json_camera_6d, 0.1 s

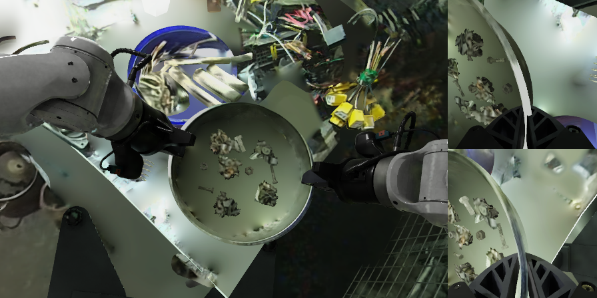R 144 61 757, -59 4 81, 77 32 55, 5. L -76 4 747, 41 31 86, -88 -12 46, 4. Camera 852, 13 -32 -94
{"right": {"position": [0.144, 0.061, 0.757], "rotation": [0.237, -0.945, 0.224, 0.773, 0.323, 0.545], "gripper": 0.005}, "left": {"position": [-0.076, 0.004, 0.747], "rotation": [-0.251, 0.942, -0.223, -0.877, -0.124, 0.463], "gripper": 0.004}}

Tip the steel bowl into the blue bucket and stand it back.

{"right": {"position": [0.131, 0.022, 0.753], "rotation": [0.197, -0.970, 0.145, 0.778, 0.244, 0.579], "gripper": 0.000}, "left": {"position": [-0.091, -0.026, 0.736], "rotation": [-0.209, 0.968, -0.137, -0.888, -0.130, 0.441], "gripper": 0.000}}
